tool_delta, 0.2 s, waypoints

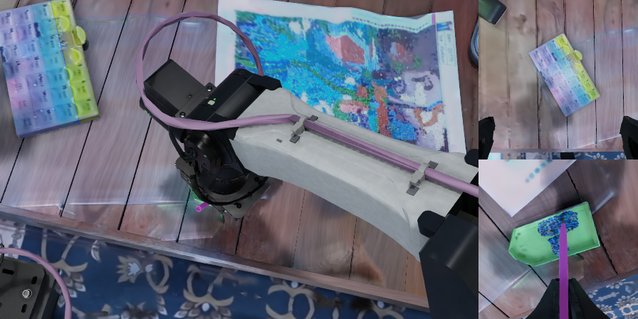R 26 651 183, 0 100 -1, 75 0 -66, 6. L -280 400 349, 11 89 44, 98 -2 -21, 90. Camera 717, 7 94 33, 100 -8 0

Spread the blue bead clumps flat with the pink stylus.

R500501505500500500494 L500500500
